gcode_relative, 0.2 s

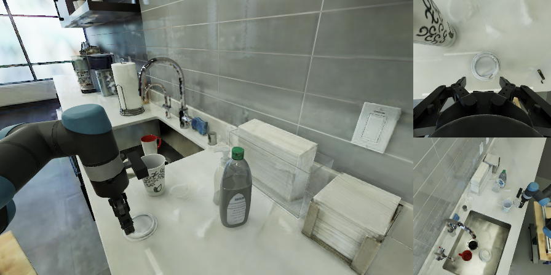R 335 -152 41, 5 -3 -100, -36 -93 1, 85. Camera 163 -550 461, 72 53 -45, 59 -81 -2

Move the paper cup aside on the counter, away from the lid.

G91 G1 X22.7 Y28.2 Z21.3 A-4.0 B-10.9 C2.5 S84.8
